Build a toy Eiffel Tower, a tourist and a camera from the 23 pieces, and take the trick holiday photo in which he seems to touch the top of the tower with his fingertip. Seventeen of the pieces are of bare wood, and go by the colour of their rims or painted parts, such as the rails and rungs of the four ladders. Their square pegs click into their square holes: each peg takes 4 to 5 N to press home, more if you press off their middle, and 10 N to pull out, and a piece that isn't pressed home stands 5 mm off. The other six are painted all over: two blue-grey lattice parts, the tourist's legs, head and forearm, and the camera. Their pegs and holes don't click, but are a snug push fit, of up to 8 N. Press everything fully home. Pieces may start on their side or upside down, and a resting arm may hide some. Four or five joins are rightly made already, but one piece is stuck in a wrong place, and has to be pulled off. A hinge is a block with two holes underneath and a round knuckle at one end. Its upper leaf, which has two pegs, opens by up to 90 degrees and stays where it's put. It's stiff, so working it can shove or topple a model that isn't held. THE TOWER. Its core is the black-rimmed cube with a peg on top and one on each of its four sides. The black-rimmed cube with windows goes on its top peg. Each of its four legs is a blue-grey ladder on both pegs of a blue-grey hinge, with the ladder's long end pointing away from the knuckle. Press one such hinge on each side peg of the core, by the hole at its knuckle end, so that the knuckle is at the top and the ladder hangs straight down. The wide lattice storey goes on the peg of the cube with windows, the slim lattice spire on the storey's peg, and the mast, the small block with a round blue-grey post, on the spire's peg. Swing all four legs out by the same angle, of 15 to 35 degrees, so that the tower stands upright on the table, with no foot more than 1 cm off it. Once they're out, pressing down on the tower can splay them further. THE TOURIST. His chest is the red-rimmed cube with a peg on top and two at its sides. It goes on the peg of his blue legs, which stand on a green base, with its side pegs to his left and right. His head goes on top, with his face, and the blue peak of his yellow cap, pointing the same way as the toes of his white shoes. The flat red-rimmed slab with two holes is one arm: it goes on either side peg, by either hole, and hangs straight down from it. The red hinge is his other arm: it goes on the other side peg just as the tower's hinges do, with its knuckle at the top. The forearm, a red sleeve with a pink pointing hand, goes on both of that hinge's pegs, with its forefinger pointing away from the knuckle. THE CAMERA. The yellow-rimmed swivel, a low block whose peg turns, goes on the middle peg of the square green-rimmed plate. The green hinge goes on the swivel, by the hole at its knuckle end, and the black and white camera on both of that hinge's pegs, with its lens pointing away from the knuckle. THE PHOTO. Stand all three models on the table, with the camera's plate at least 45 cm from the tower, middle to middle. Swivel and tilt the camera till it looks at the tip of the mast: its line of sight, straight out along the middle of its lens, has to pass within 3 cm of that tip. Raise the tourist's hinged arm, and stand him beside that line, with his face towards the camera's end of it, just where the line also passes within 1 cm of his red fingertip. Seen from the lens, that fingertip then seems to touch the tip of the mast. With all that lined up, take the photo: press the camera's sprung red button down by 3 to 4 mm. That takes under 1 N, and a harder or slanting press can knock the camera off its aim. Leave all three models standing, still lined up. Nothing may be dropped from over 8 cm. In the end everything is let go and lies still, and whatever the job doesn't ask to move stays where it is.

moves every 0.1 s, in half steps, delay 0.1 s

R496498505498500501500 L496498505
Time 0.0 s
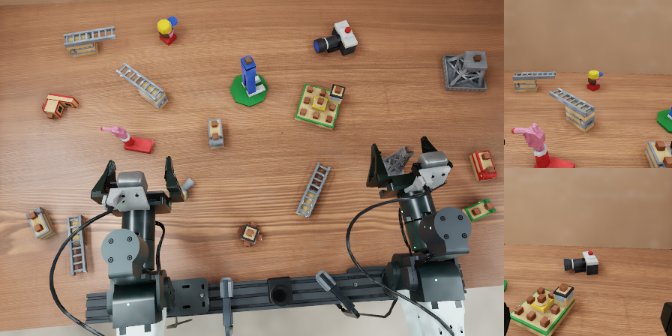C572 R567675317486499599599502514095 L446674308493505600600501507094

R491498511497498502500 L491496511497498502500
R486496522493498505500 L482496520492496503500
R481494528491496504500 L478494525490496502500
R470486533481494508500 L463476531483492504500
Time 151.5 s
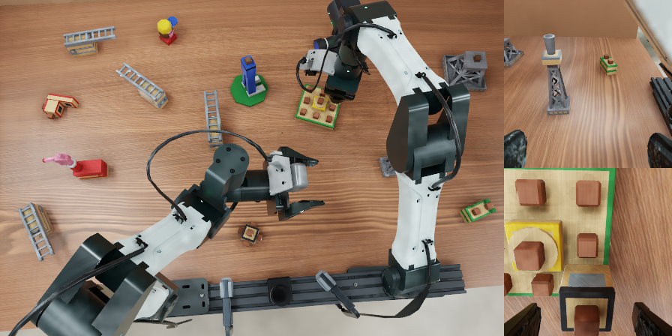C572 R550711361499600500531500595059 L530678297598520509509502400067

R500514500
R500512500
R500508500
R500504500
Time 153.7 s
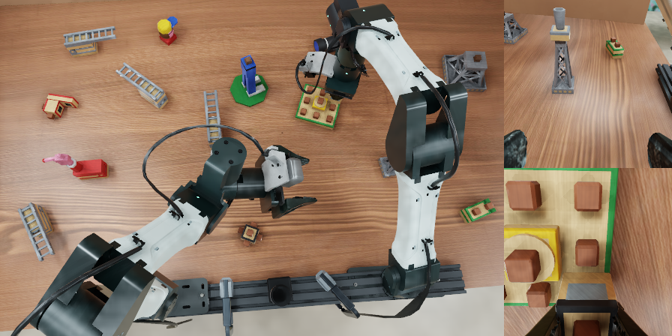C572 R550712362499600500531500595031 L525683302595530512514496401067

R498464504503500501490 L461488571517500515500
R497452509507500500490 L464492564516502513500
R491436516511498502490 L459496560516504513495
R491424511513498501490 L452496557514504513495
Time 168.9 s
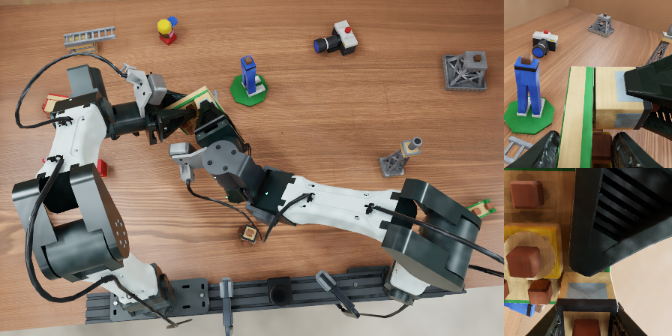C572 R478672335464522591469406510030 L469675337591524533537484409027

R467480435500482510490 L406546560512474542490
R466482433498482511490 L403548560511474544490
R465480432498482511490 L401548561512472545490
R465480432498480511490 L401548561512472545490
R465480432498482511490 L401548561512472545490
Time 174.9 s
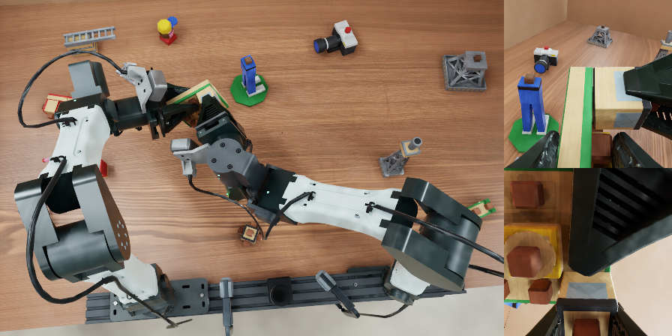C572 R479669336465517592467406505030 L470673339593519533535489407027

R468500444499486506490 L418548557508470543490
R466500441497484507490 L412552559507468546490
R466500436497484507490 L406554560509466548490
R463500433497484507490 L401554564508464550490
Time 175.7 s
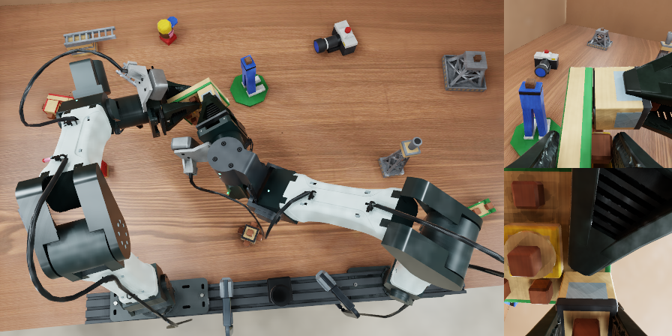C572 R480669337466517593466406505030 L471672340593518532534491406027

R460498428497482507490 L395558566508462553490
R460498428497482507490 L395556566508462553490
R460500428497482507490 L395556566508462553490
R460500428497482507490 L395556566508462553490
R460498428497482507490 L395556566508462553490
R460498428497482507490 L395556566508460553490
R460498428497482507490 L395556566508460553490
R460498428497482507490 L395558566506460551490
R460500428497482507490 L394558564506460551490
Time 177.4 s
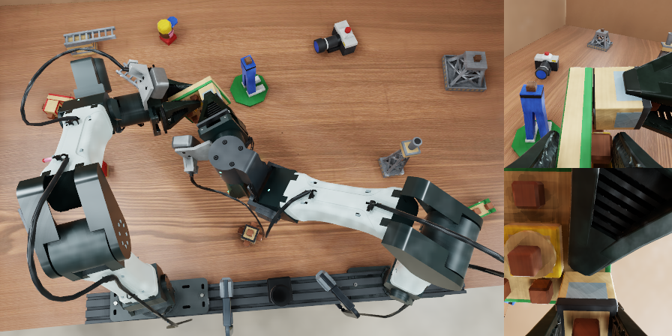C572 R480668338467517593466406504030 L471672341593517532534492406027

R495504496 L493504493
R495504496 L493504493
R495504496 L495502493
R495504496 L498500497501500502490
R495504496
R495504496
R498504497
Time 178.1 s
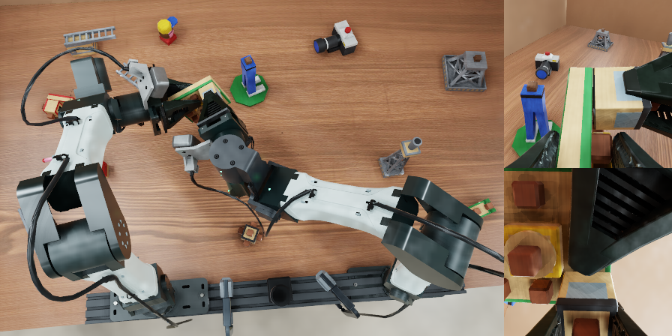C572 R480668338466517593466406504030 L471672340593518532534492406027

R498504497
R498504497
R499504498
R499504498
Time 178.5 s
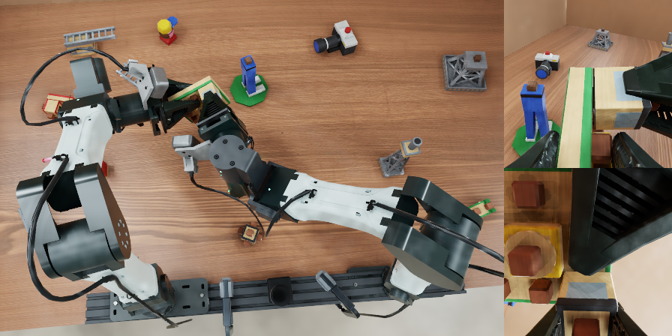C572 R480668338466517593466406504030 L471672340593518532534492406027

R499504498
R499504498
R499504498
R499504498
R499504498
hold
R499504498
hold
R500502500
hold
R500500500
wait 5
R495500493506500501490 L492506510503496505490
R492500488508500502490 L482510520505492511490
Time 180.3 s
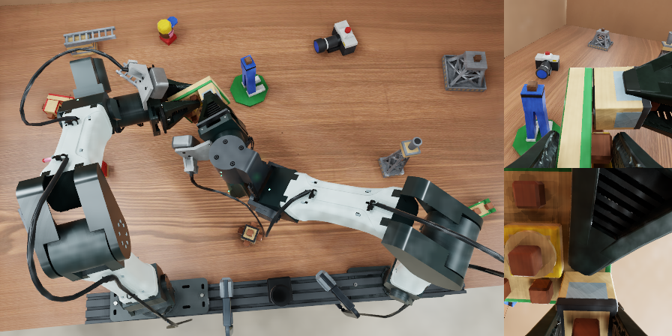C572 R480668338466516593467406504031 L471672340593517532534493406027

R487502482507498500490 L472518527504488517490
R482504474503496501490 L463524535503484522490
R480502468502494499490 L455528544504478527490
R477502463500492500490 L444532553504474531490
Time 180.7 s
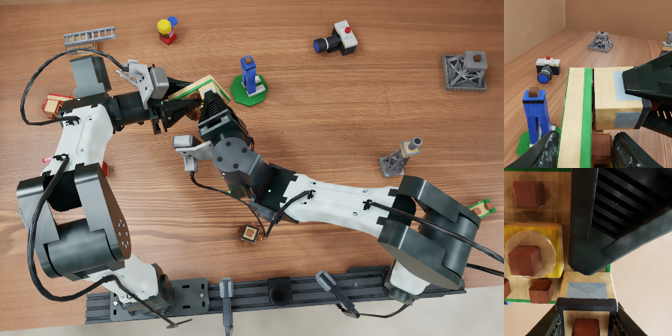C572 R480667338467513593467406501031 L471671341593516532533497406027

R472502456500490500490 L434538560505470535490
R469504451500488500490 L423542565506466540490
R469504448498488501490 L420544567507464541490
R467504445498486501490 L414546572506462544490
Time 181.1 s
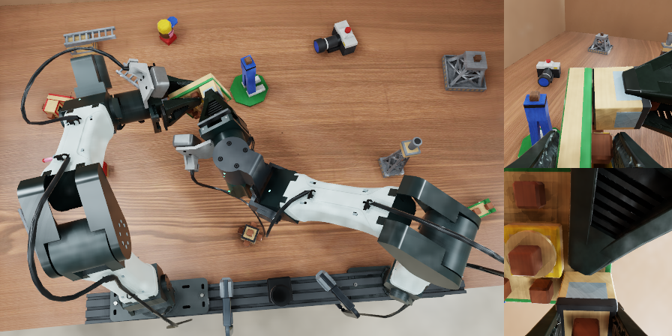C572 R481667338467512594467406500031 L472670341594515532532498405027

R465504442498486501490 L409548575505460545490
R463506440498484501490 L404550579506456547490
R461506437498484501490 L400552581507456549490
R461506432498482501490 L394554583505452550490
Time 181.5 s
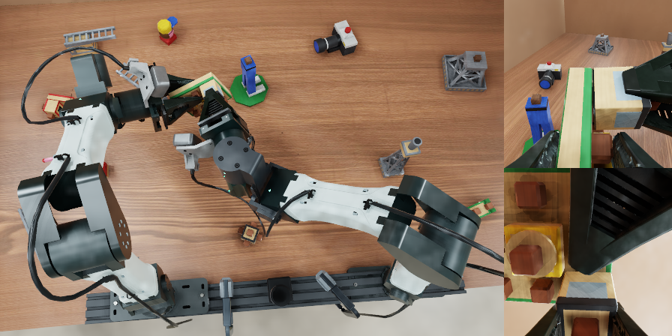C572 R481667339468511594467406500031 L472670342594515531532502405027

R459508431497482499490 L392556582501450550490
R461508432497482499490 L392558582501450550490
R459508431496482501490 L392558582500450549490
R459508431496482501490 L392558582500450549490
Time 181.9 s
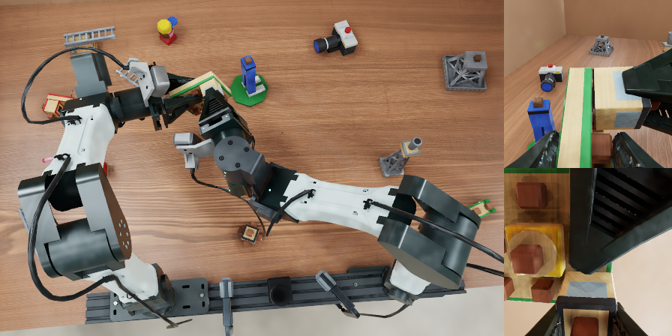C572 R481666339468511594467406500031 L472669342594514531531503405027

R459508431497482502490 L393558581500450549490
R459508431497482502490 L393558581498450550490
R459508431496482501490 L393558581498450550490
R459510431496482501490 L392558582498450550490
R459508431496482501490 L393558581498450550490
R459508431496482501490 L393558581498450550490
R459508431497482502490 L393558581498450550490
R459508431496482501490 L392558582498450550490
R459508431496482501490 L392558582498450550490
R459508431496482501490 L393558581498450550490
R500500500500500500490 L500500500500500500490
hold
R499502503 L503500498
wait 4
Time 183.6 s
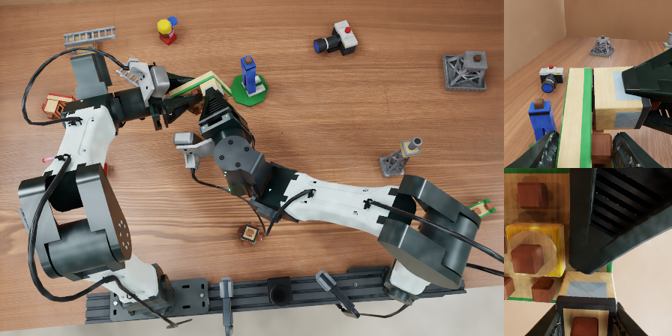C572 R481666339467511594466406499031 L472670342594514532532503405027

hold
L498500501500500500490
L500500500
hold
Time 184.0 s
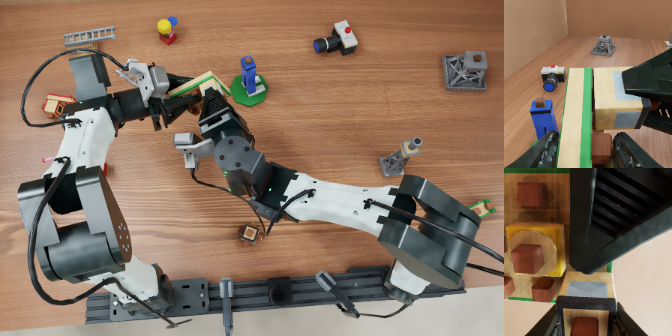C572 R481666339467511594467406499031 L472669342593515533532504405027

hold
hold
hold
hold
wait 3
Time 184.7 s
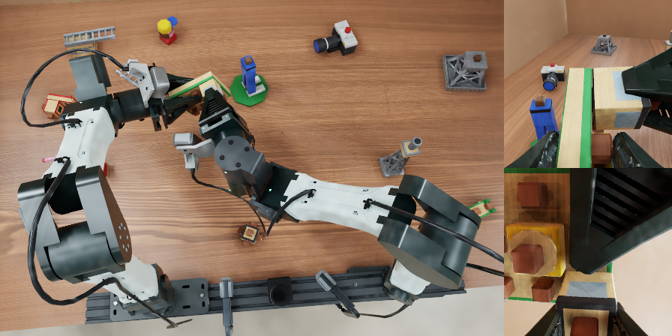C572 R480667339466511594467406500031 L472670342593515533533504406027

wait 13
R495502493506500501490 L489504512503496505490
R491506487510498500490 L482508523505490511490
R486512480508496497490 L471516532505484518490
R482520471502494496490 L463524538502480520490
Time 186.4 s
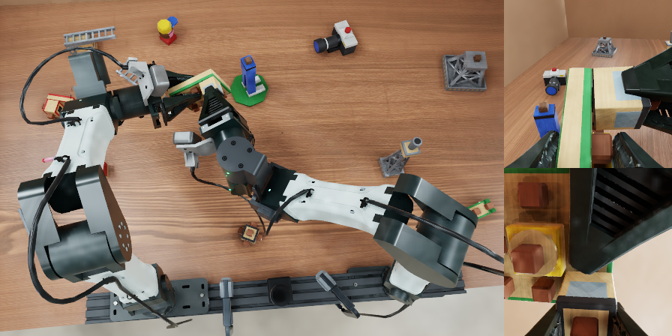C572 R481665339467506594468405495031 L472668343594514532531509405027

R478522462498490494490 L453528547503474525490
R474526455497488495490 L442532557504468531490
R470528450495486493490 L432534567505462535490
R467530445495484493490 L421536572507458539490
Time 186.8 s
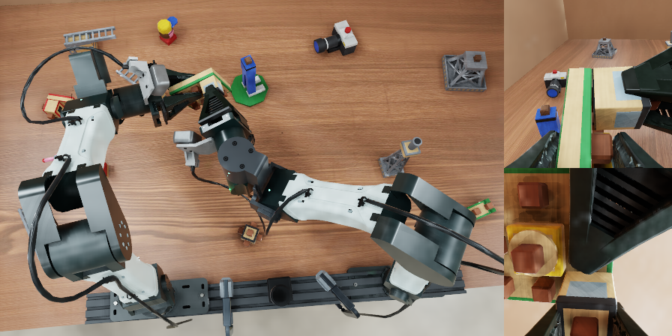C572 R481665340468506595467406495031 L472668343594513532531510405027

R465530439495484493490 L416538575507454541490
R463532436495482493490 L408538578507452541490
R461534432494482495490 L403540582506448544490
R459534431493480493490 L397542583505446545490
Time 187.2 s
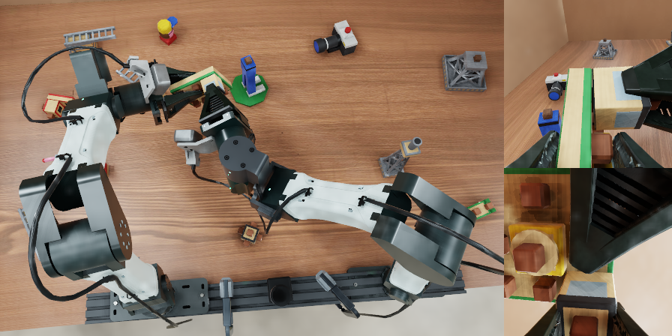C572 R481665340468505595467406494031 L473667344594512531530513405027

R457536428493480493490 L394542586503442547490
R458536425493480493490 L389544589504440548490
R458536425493480493490 L389544589503440547490
R458538425493478493490 L388544587500440546490
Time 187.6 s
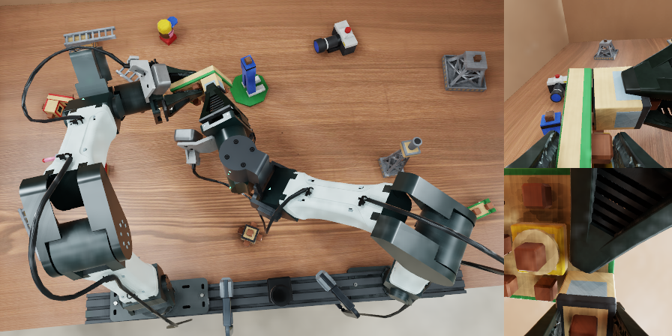C572 R481665340468505595467406494032 L473667344594512531529515406027

R456538423493478493490 L389546586500440546490
R456538423493478493490 L389546586499440547490
R456538423493478493490 L389546586497440546490
R456538423493478493490 L388546587499440547490
R456538423493478493490 L388546587499440547490
R456538423493478493490 L388546587499440547490
R456538423493478493490 L388546587500440546490
R456538423493478493490 L388544587500440546490
R456538423493478493490 L389546586497440546490
R456538423493478493490 L389546586497440546490
R456538423493478493490 L388546587497440546490
R500500500500500500490 L500500500500500500490
hold
R499500503 L503502498
hold
L499504498
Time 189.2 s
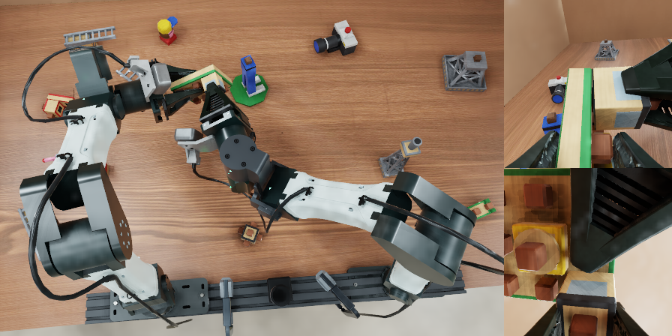C572 R482664341468505595467406494032 L473667345594512531529516406027

R496502498 L497506495
R496502498 L497506495
R496502498 L497504495
R496502498 L498502497498498501490
R496502498 L498502497500500500490
R496502498
hold
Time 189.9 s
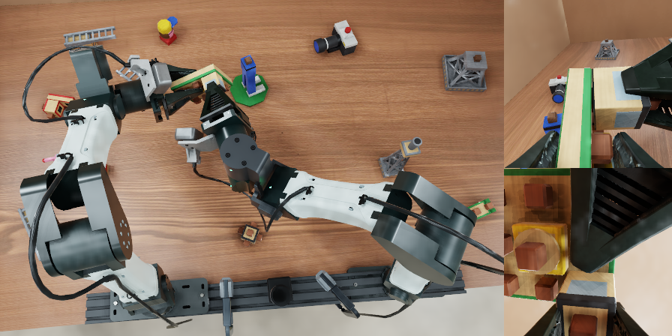C572 R482665341468506595467406494032 L473667345594512531529516406027

R498498497 L497496499
R498498497 L497496499
R498498497 L499496498
R498498497
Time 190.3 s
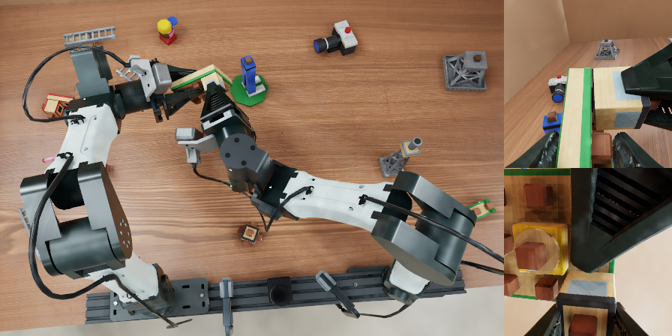C572 R482665341468506595467406494032 L473667345594512531529516406027

R498498497
R498498497 L499496498
R498498497
hold
hold
hold
hold
hold
R499498498
R500500500
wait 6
R503502505504500502490 L503500501
R507500510508500504490 L507500503499500503490
R509506513508498509490 L509504506495498506490
R511514516509496513490 L508510512488496511490
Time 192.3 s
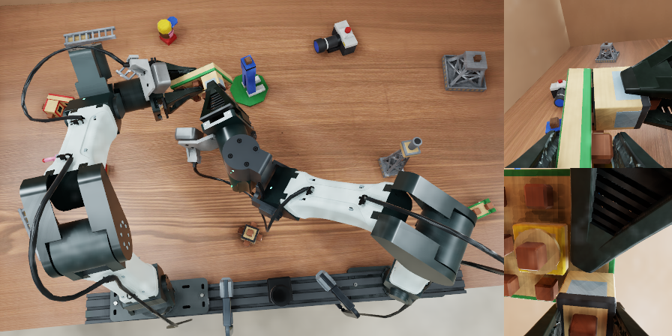C572 R482663341467501595468406490032 L473665345594511531528521406027

R515518521507496517490 L510516515482496513490
R515520521504498519490 L513518515476496514490
R517526517501500519490 L514526513470496516490
R520530515499502523490 L516532509465496517490
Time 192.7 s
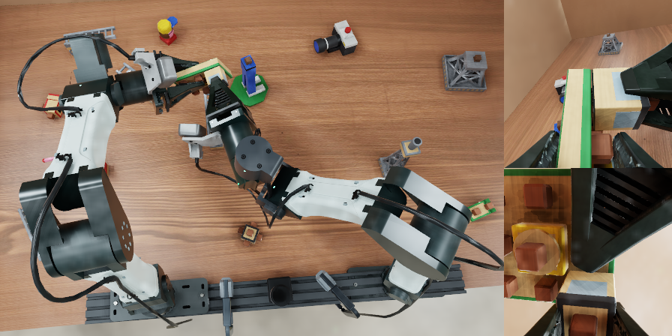C572 R484661343467491594481403484032 L475662347593521531526525407027

R519536506493504522490 L517536503462498519490
R517536496486504522490 L518538497458498520490
R516532489483508521490 L518536490459500521490
R521528481482512523490 L519532482458502520490
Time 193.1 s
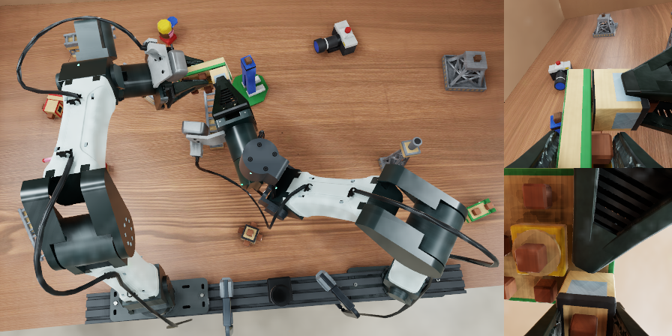C572 R485663342468491594493401488032 L476663346589535529522522405027

R522520475482514520490 L520524476459504518490
R522514475484514516490 L520520476463506513490
R520514479489514512490 L518520480465504509490
R516514481491512508490 L516522481467502506490
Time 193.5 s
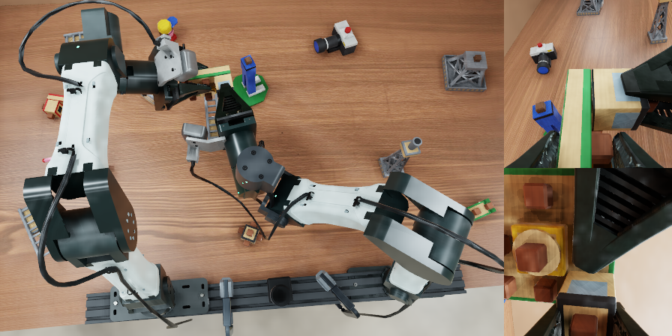C572 R487663338474495596504400495032 L478662343586546521514518403027

R516514481492512506490 L514522481466500504490
R515512480492512506490 L514520481466498504490
R514510485495510503490 L513518486468498503490
R514510488495508503490 L511518488470496502490
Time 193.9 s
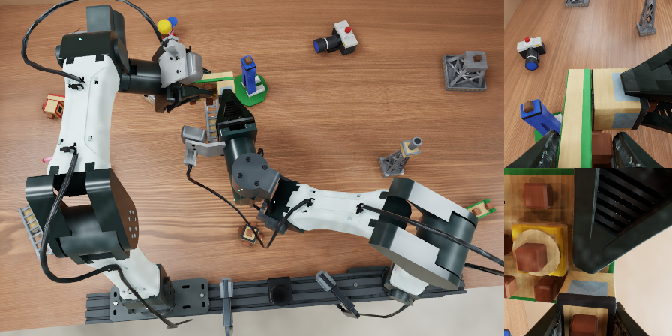C572 R488663336478497598509400499032 L479662340584551517510516402027

R512510489496508501490 L509518489468496500490
R510510490496506501490 L509518489467494498490
R510510493497506499490 L507518493469494497490
R510510498499506498490 L507518495471492496490
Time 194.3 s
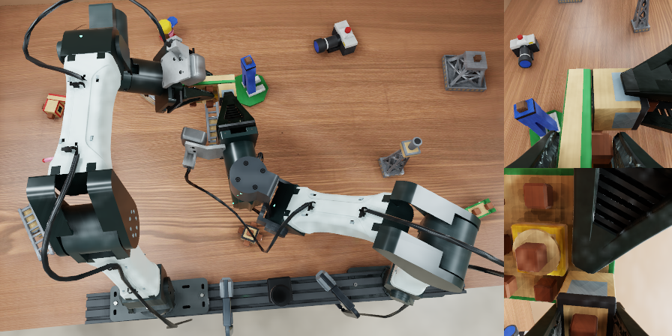C572 R488663335479498598510401500032 L479662339583553515508515401027

R509508499499506496490 L507518495471492496490
R509510499499506496490 L507518495471492496490
R509508499499506496490 L507518495471492496490
R509508499499504496490 L507518495471492496490
R509510499 L507518495471492496490
R509510499 L507518495471492496490
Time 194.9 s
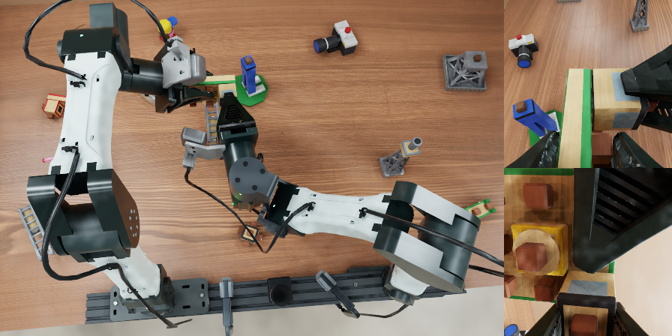C572 R488663334480498598510401500032 L480662339583553514508514401027

R509508499 L505518497473492497490
R506508498 L505516497476492497490
R506506498 L502514496478490496490
R506504498 L502512496479490498490
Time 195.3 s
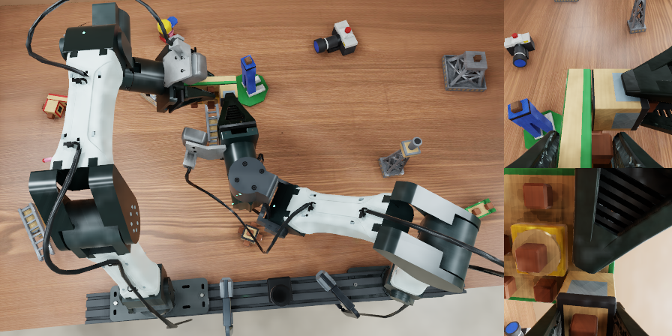C572 R488664335480499598510401501032 L480663339584553513508512401027

R506504498 L502512496479492498490
R506504498 L502512496481492496490
R506504498 L502512496481492496490
R505504497 L502512496481492496490
R505504497 L502512496481492496490
R504504499 L502512496482492498490
R503504498 L501510494482492498490
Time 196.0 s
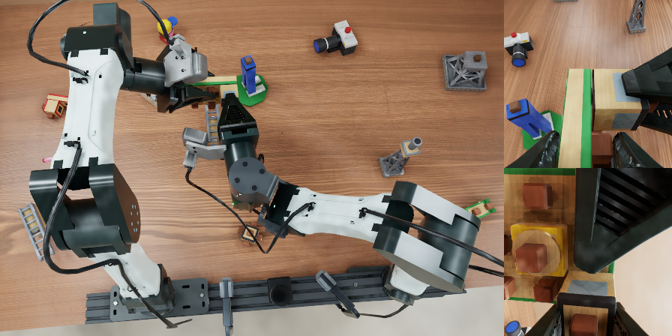C572 R489664334481499598510400501032 L480663339584553513508511401027

R503504498 L499510496482492498490
R503504498 L499510496482492498490
R503502498 L499510496482492498490
R503502498 L499510496483492497490
L499510496483492497490
L499508496483492497490
L499510496483492497490
L499508496483492497490
L499508496483492497490
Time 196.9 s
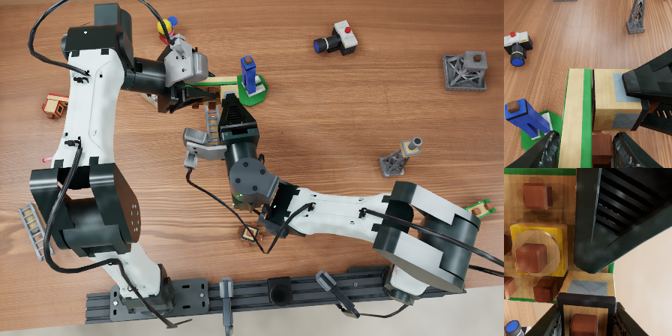C572 R489664334481499598510400500032 L481663339584553512508510401027

R502500499 L499504498492496498490
R500500500500500500490 L500500500500500500490
R500500500500500500518
R500500500500500500518
R501500502498500501512
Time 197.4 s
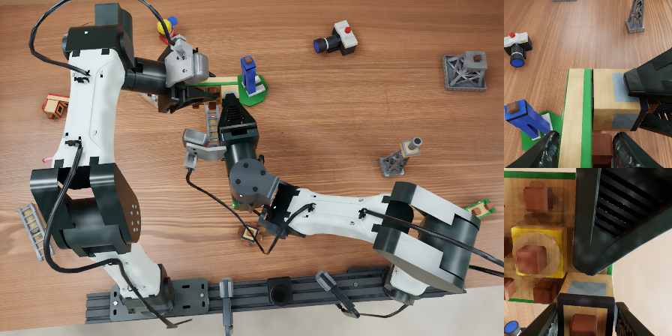C572 R487663333478498598508400500048 L481664339583554512507511401027

R511504512499506503500 L498496501
R514506513498506501500 L498494501
R514508513498506501500 L498494501
R514510513497506502500 L498494501
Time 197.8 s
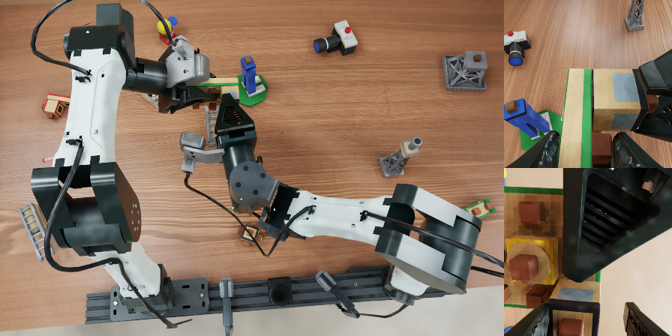C572 R487663333477497597509400499048 L481664339583554511507511401027

R514510513497508502500 L498494501
R514510513497508502500 L498494501
R514510513497506502500 L500494500
R514510513497508502500 L500494500
R514510513497508502500 L500496500
R514510513497508502500 L502496499
R514510513497508502500 L502494499
R514510513497508502500 L502494499
R514510513497506502500 L502496499
R510508510 L502496499
R507506507 L502494499
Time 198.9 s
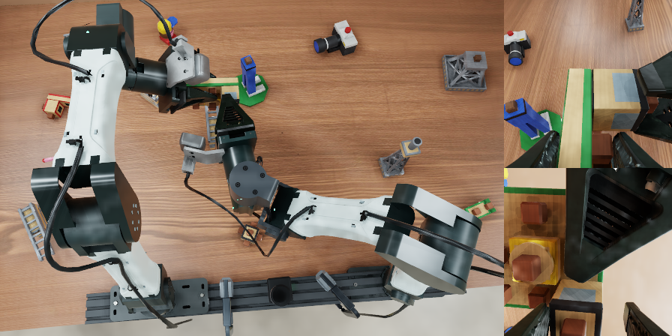C572 R487663333477498597510400500048 L481664339583554511507511401027

R507506507 L502494499
R507506507 L502496499
R507506507 L502494499
R507506507 L502496499
R507504507 L502494499
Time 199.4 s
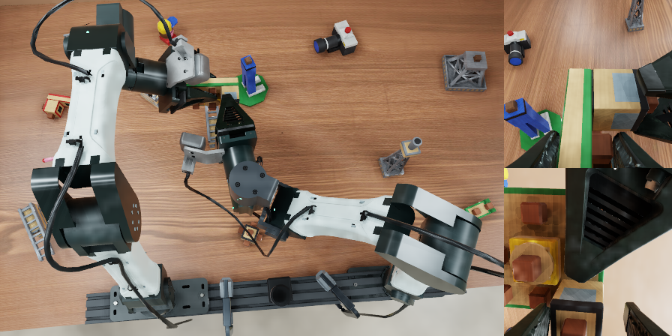C572 R487663333478498597510401500048 L481664339583554511507511401027

R505504507 L502496499
R502504503 L502496499
L502496499
L502496499
L500496500
L502494499
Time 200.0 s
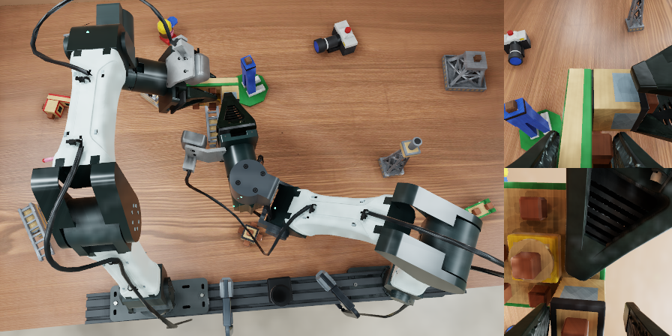C572 R488663333478498598510401501048 L481664339583554511507510401027

L502496499
L502496499
R499504503502504499500 L502496499
R498506504504506499500 L502496499
R498508504506510498500 L502496499
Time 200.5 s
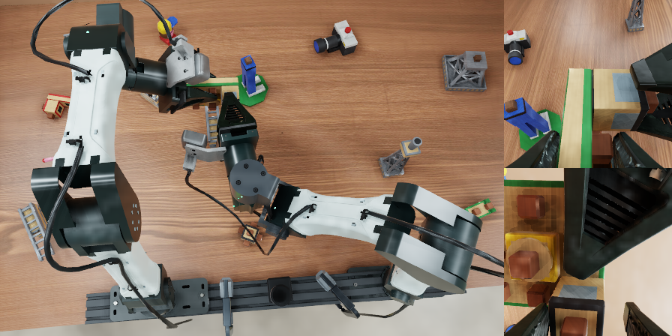C572 R488663334480497598513401499048 L481664339583554511507510401027

R496514505505510494500 L502496499
R498510504505512494500 L502496499
R498506504505512497500 L502496499
R496504505505512497500
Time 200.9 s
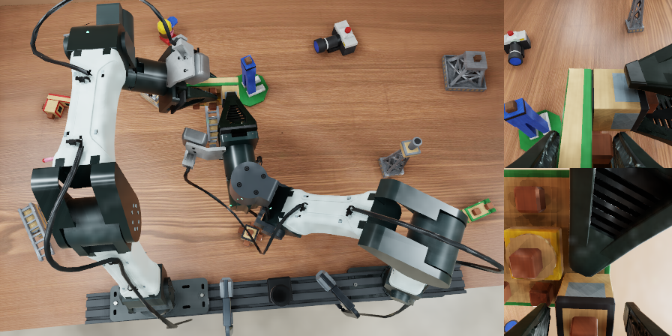C572 R489665335486494599513401496048 L481664339584554511507510401027

R495500506505510497500
R493498505505510497500
R493498505505508497500
R492496503503504498500
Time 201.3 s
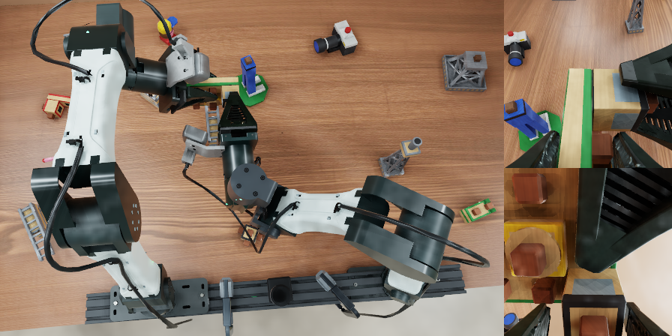C572 R490665336491491599513401493048 L481664339584553511508510401027

R494494502
R493492500502500499468
R490492500502500499468
R492496498502500499485 L502496499
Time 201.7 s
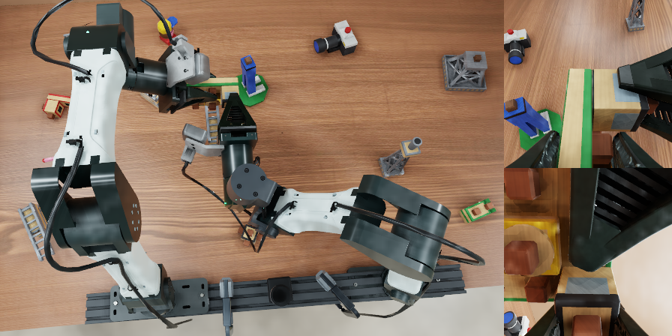C572 R490665336492491599513401492031 L481664339583554512507510401027

R492496498501500497486 L502496499
R492498498501500497486 L502496499
R492498498501500497486 L502496499
R492498498 L502496499
R493498500 L502496499
R493498500 L502496499
R492498498 L502496499
R492498498 L502496499
R492498498 L502496499
R492496498 L502496499
R492498498 L502496499
R492498498 L502496499
R492498498 L502496499
R492498498 L502496499
R493498500
R493498500
R494500502
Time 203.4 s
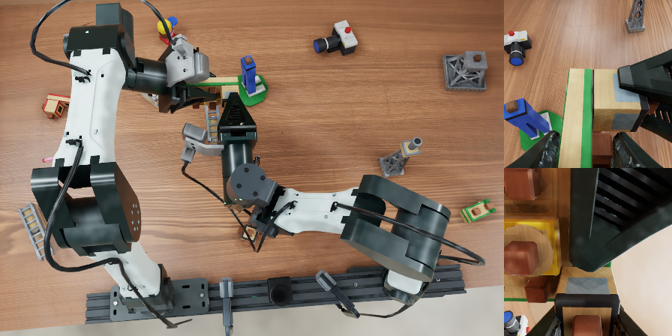C572 R490664336492491599512401492031 L481664340584553512508510401027

R494500502
R493500500
R493500500
R493500500
R494500502
R494502502
R496502501
R496502501
R491502494500496500490 L493498507503498501490
R488504486 L486496515503494501490
R482506478499492498490 L485494517504494499490
R476508473501490497490 L482492523507494500490
R477506474501490497490 L482492523507494500490
R473508468499488496490 L478490528509492499490
R469510463498486497490 L474488530510492500490
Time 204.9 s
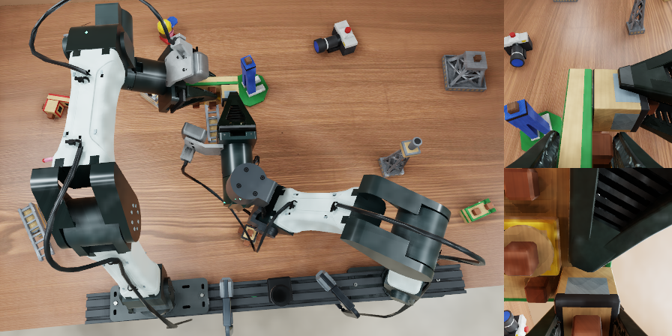C572 R490664336492491599512401492031 L481663340584553512508510401027

R467510460499486496490 L472486534510490500490
R464512455499484496490 L470486538512490499490
R463514450499482496490 L468484542514490500490
R460514445499480496490 L465482544514488500490
R461516447499482496490 L466482543514488500490
